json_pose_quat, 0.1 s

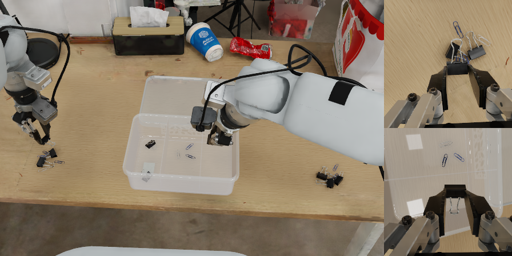R 623 -52 126, 37 22 -90, 93 -12 35, 24. L 653 375 67, 0 0 -100, -88 47 0, 23. Camera 8 -15 865, 66 1 -75, 4 -100 1
{"right": {"position": [0.623, -0.052, 0.126], "rotation": [0.044, 0.715, 0.663, 0.216], "gripper": 0.024}, "left": {"position": [0.653, 0.375, 0.067], "rotation": [0.000, 0.517, -0.856, 0.001], "gripper": 0.023}}

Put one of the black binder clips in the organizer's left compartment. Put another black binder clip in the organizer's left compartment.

{"right": {"position": [0.618, -0.023, 0.124], "rotation": [0.048, 0.740, 0.631, 0.229], "gripper": 0.000}, "left": {"position": [0.652, 0.371, 0.068], "rotation": [-0.001, 0.516, -0.856, -0.001], "gripper": 0.000}}
